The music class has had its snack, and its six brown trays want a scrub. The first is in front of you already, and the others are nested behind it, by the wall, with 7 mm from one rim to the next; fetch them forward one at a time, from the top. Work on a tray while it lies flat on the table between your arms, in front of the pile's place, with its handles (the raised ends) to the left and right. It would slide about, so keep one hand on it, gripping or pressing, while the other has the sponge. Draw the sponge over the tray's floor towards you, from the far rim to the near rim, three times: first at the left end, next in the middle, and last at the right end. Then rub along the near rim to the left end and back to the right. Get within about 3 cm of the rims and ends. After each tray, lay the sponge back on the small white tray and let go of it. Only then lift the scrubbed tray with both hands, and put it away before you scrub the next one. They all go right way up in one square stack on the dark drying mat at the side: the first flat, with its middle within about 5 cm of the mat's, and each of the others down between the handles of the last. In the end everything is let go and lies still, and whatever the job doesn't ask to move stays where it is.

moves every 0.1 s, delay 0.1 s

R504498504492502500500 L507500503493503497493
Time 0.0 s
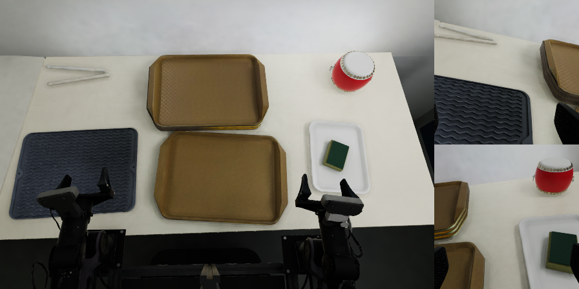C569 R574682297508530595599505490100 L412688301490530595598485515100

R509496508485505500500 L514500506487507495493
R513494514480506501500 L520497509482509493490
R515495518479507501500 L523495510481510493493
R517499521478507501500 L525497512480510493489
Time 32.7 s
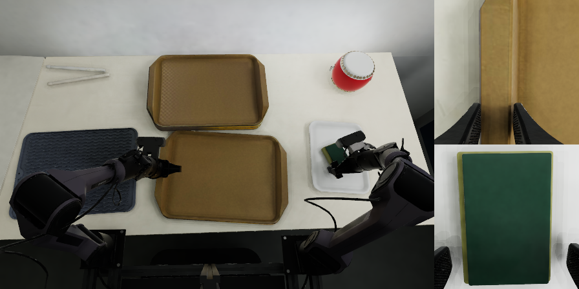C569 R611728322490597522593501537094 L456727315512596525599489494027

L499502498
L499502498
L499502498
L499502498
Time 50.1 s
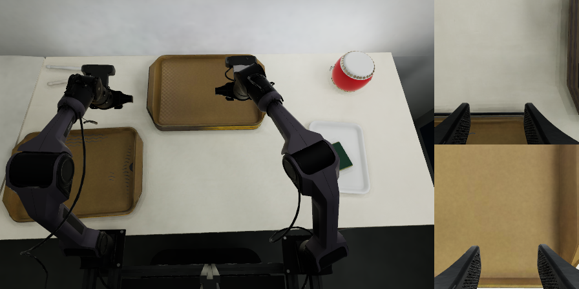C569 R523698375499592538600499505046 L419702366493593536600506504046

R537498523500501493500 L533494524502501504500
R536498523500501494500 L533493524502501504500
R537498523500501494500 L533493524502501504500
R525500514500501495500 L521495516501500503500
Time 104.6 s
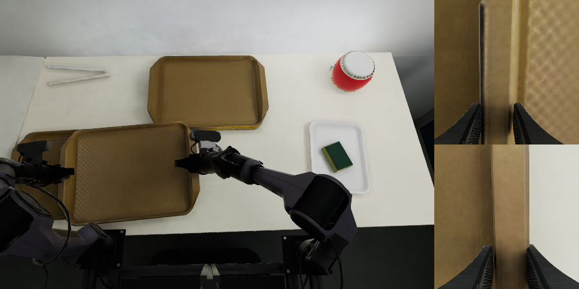C569 R480712318458587526591541512025 L378715306512596525598485509027

R460505487492505498490 L452501505502503503490
R460505488493505498490 L452501505501503503490
R460505489493505498490 L452500506501503503490
R460505489492505498490 L452500505501503503490
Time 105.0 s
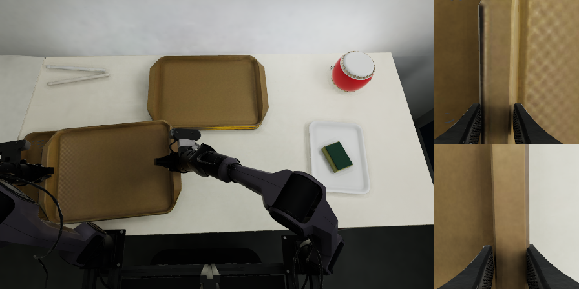C569 R465712319458587526591540512025 L364715307513596526598485509027

R461505490492505498490 L453501505501503503490
R462504490493505498490 L453501505501503503490
R462504490493505498490 L454501506501503503490
R462503491493505498490 L453501506500503503490
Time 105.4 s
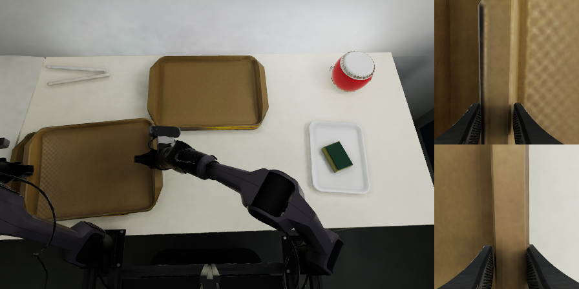C569 R451712321458587526591541513025 L349715309512596527598484509027

R476504490493505498490 L468501505500503503490
R479506489493505498490 L471503506500503503490
R479507489493504498490 L472505506500503503490
R478508489493505498490 L471506506501503503490
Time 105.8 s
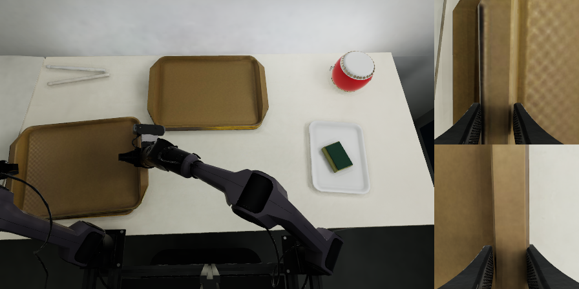C569 R441713323457587525591541513025 L339716310512596527598485510027

R487507488494505498490 L480505504501503503490
R495511487494505498490 L487509503501503503490
R500514486493505498490 L492512504500503503490
R500516487494505498490 L493513505500503503490
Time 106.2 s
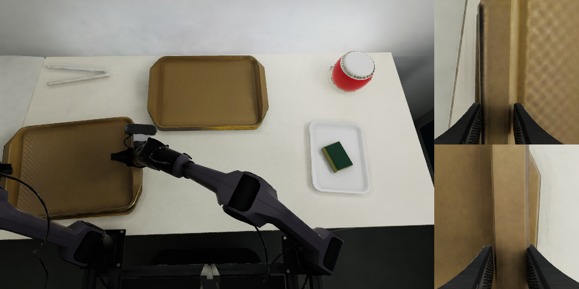C569 R437715323458587525591540513025 L336718310513596526598484510027

R500516487494505498490 L493513505501503503490
R500516488494505498490 L493512506501503504490
R500515488494504498490 L494511506501503504490
R501515489494504498490 L494511506501502504490
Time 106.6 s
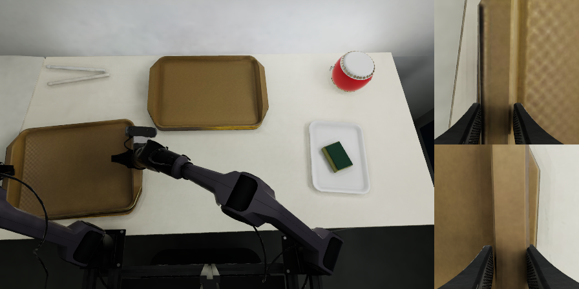C569 R437718322458587525591540512025 L335721310513596526598484509027

R501515489494504498490 L494511506501502504490
R502512488495504498490 L495509505501503504490
R503510488495504498490 L496508505501503503490
R503509488494504498490 L496506505501503503490
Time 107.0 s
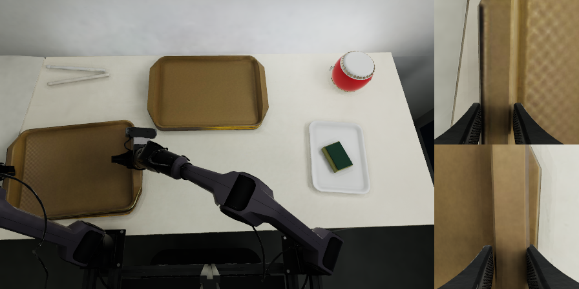C569 R436720322458587525591541512025 L334723310513596526598484509027

R503509488494504498490 L496506505501502503490
R503508488495504498490 L497506506501502503490
R503508488495504498490 L497506505501503503490
R503507489495504498490 L497505505501502503490
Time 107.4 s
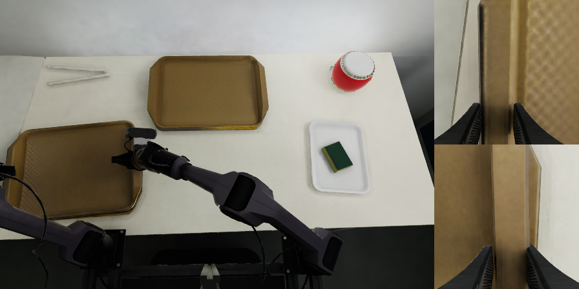C569 R436720322458588524591540511025 L335724310513596526598484509027

R503505492496504498490 L497502504501502503490
R503504495496503498490 L497501503501501503490
R503503497497502499490 L497500503
R502501498 L497499503
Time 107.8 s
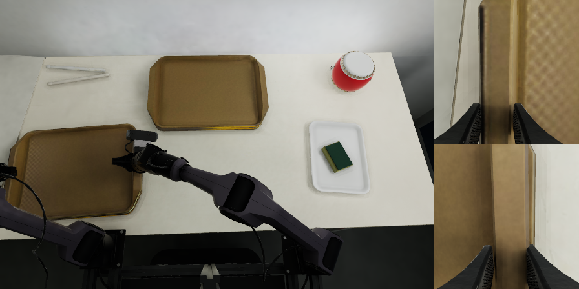C569 R437721320460589523591540507025 L335725310513596526599485507027

L497499502
L497499501
L497499501
L497499500
L497499500
L497499500
L498499500
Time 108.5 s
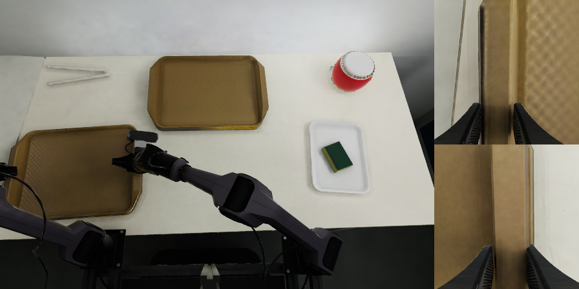C569 R437722320460589522591540506025 L335725311512596526599486507027

L498499500
L498499500
L498499500
L498499500
L498499500
R501500500501500499522 L498499500500499500520
R500500500501500500522 L498499500500499500520
R500500500500500500517 L499499500500499500515
L506499499500501497500
R499503501 L507500499499501496500
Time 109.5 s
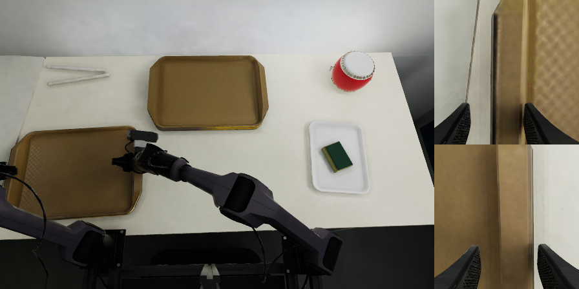C569 R437721319460589522592540506046 L332724311508596527599490507046

R499502501 L507500499499501496500
R499502501 L506500499500501497500
R503489501 L506487499
R507475501 L504473500
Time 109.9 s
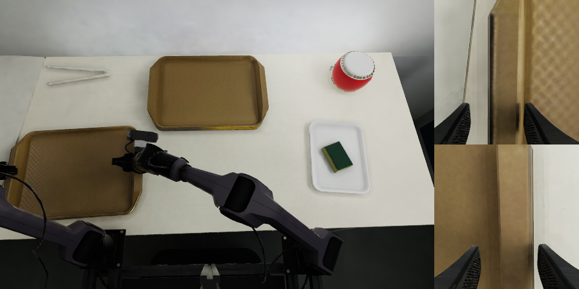C569 R437721319460589522592540506046 L333724311510596527599488507046

R517472508501500498500 L512470507
R525473513502500497500 L520474513
R532484519502500495500 L530485518499500501500
R536492522502500494500 L537494521499500501500
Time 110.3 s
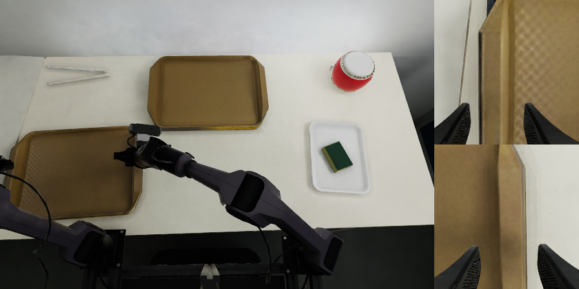C569 R443712323461589524592538506046 L338713315509595529599488506046

R538496523502500494500 L537499521
R538496523502500494500 L533500521500499503500
R536495524503500494500 L532499521501499504500
R535494524503499494500 L532499522501499504500
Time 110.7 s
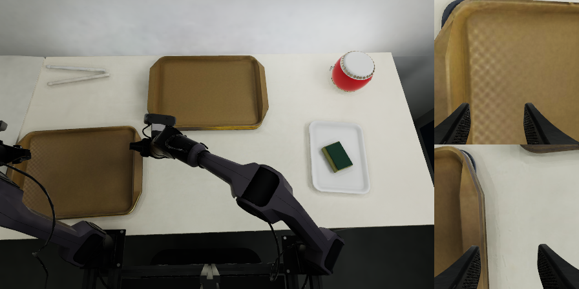C569 R455711330467591525594533505046 L351712322509596528599489505046

R536494523503499494500 L532498523501499504500
R537495523502499494500 L532498523500499503500
R537495523502500493500 L532498522500499503500
R537495523503500493500 L531499521500499503500
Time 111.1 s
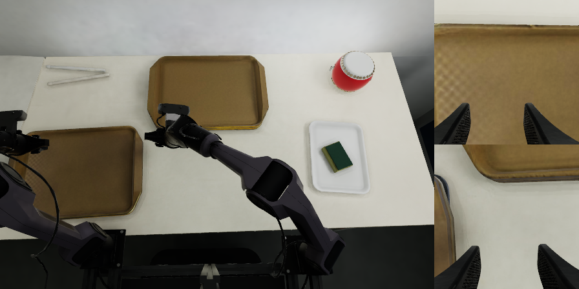C569 R467709338472592527596527505046 L363710330507595529600492504046

R537495522503500493500 L531499521501499504500
R537494522502499494500 L531498522501499504500
R537494522502499494500 L531497523501499504500
R537494523502499494500 L531497523501499504500
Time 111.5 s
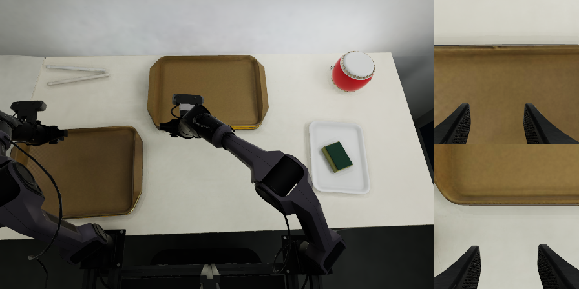C569 R479707346478593529598521506046 L375709338504595530600495504046

R537495522502500494500 L531498522501499504500
R537495522502500493500 L531498522501499504500
R538495522502500493500 L531497523501499504500
R537494522502499493500 L531496524502499504500
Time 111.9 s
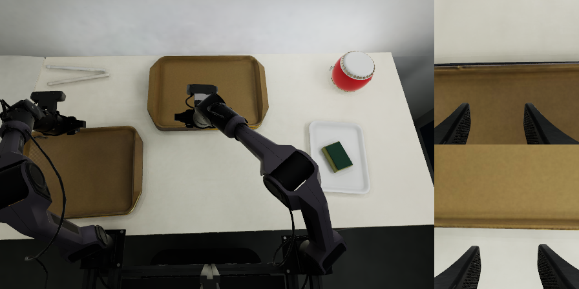C569 R491705353484594531599515505046 L387708344501596529600497503046

R537494522502499494500 L530494526503499504500
R537493522502500494500 L529493528503499504500
R537492523503500494500 L529494528503499504500
R536492523503500494500 L530496528502499504500
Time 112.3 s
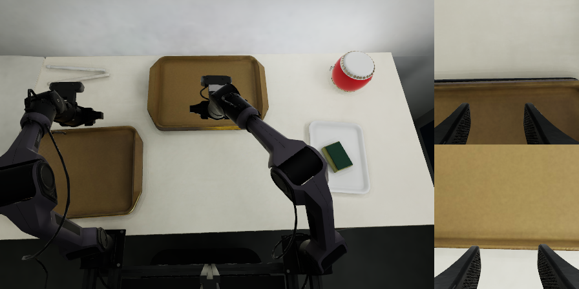C569 R503704361490594533599509505046 L399705352498595532600501503046

R535491524503499494500 L531498526502499503500
R535490524503499494500 L531498525501500503500
R535490524503500494500 L531498524500500503500
R535492524502500494500 L531498524500500503500
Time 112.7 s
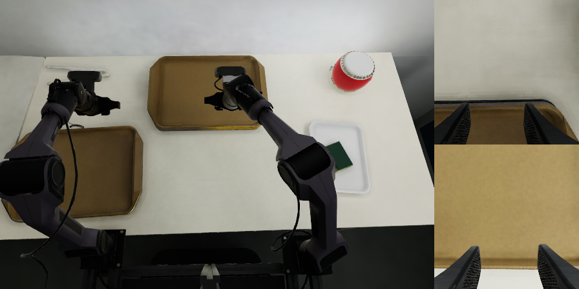C569 R515702368495593535600504505046 L410703360496594534600504503046

R535494524502500493500 L531499524500499503500
R536496524502500493500 L532499524500499503500
R536498524502500493500 L532498524500499504500
R536497524501500493500 L532498523500500504500
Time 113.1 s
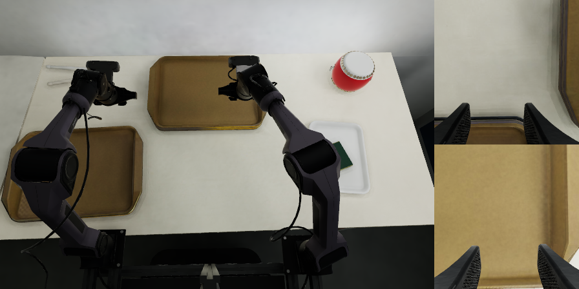C569 R526699376501592538600498504046 L422701368493594535600506503046

R536497524501500494500 L531498523501500504500
R536497523501500494500 L531498524501500503500
R524499515501499495500 L520500516
R522499514501499495500 L517500514500499503500
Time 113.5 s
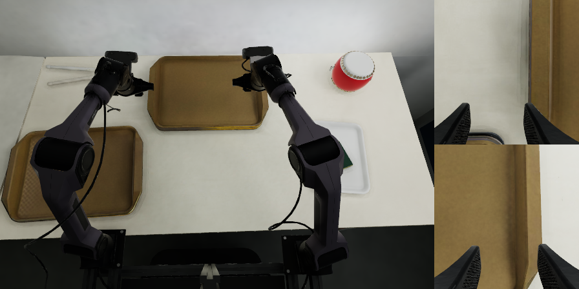C569 R538697383506592540600492503046 L433700375491593536600509502046

R520499514501499495500 L516500514500499503500
R520499514500500496500 L518500515500500503500
R516500510500500497500 L513501510
R509501504 L510502508
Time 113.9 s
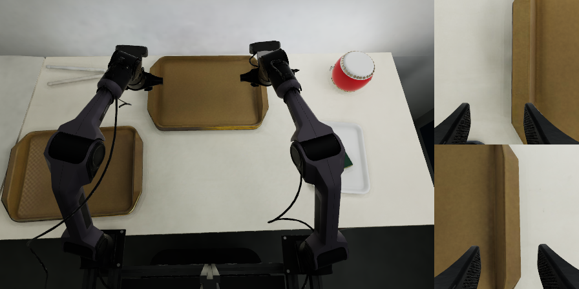C569 R544696387509591541599489503046 L439699379490593536599510502046

R503502501 L508502508
R501502501 L508502509
R501502501 L507502508500499502500
R501502501 L506502506
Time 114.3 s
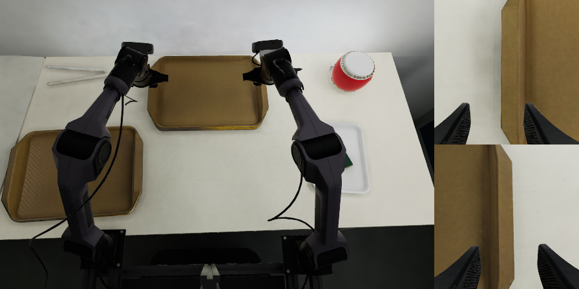C569 R544696387509591541599489503046 L442698381489593536599511502046

R501502500 L505502506
L505502506500500502500
L505502506
L503502505
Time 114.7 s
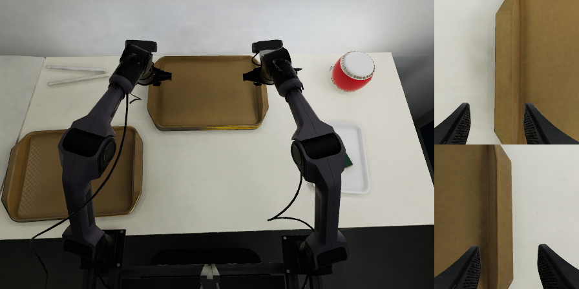C569 R544697387510591541599488504046 L445698383489593536599511502046

L501503503
L499503502
L498503502
L499503502
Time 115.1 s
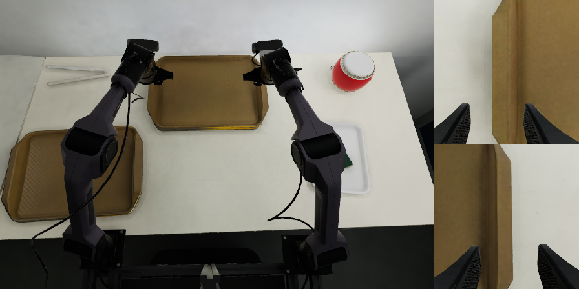C569 R544697387510591541599488504046 L445698383489593536599511502046

L499503502
L499503501
L499502501
hold
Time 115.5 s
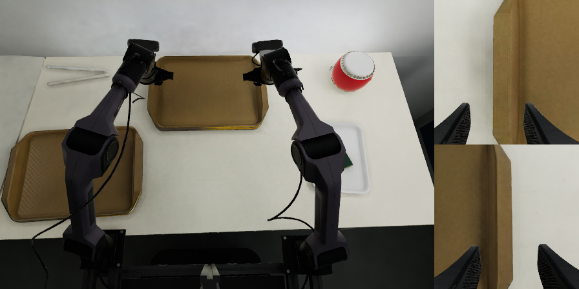C569 R544697387510591541599488504046 L445699384487592536599513502046

hold
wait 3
R500512506 L500511506
R500524512 L499522512
R500532518 L498530517
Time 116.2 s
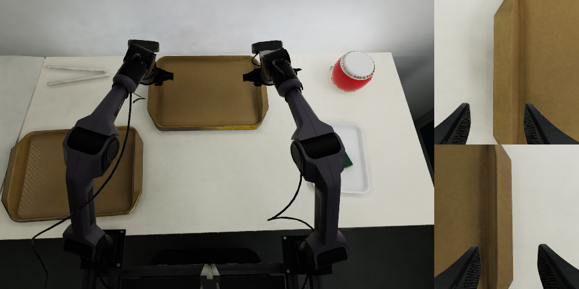C569 R544701388510592539599487504046 L445702384487593535599513502046

R500532522 L497532520
R501529523503500501500 L496531520503500500500
R501527523503501501500 L494530519
R502529518503500501500 L494531515
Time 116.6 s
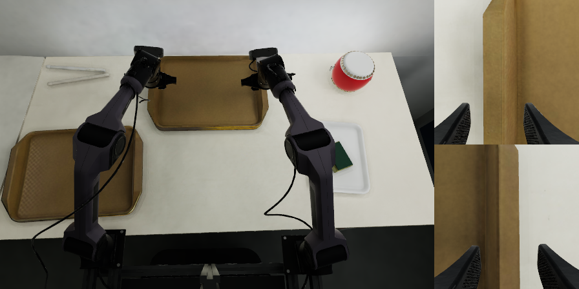C569 R545714393511592538599487504046 L445714389487593535599514501046

R502528514503500501500 L495530510
R501519510504500501500 L496521507
R501508507503501501500 L496512503
R500501505 L496505502
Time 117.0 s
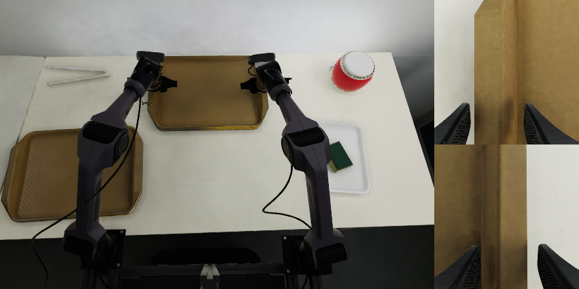C569 R545722395511592539599487505046 L445721391487592537599513502046

R500497504 L496502501
R500497504 L496502501
R500496504 L496502501
R500497504 L496502501
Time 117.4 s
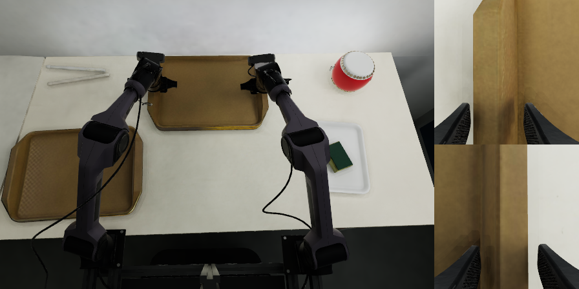C569 R545722395511592539599487504046 L445722392487592537599513502046

R500497503 L497501500
R500497503
R500498502
R500498501
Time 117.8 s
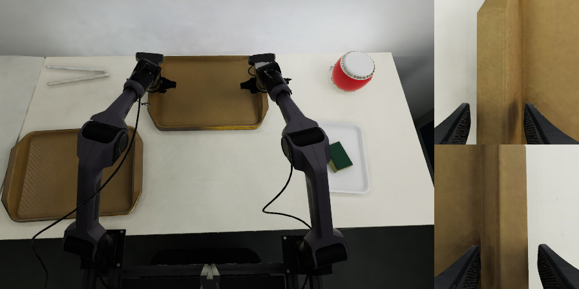C569 R545722396510591540599487504046 L444722392487592537599513502046

R500498501501500500460 L500498501500500500460
R500498501501500500460 L500498500500500500460
R501499501500500500469 L500498500500500500470
R501499500500500500469 L500499500500500500470
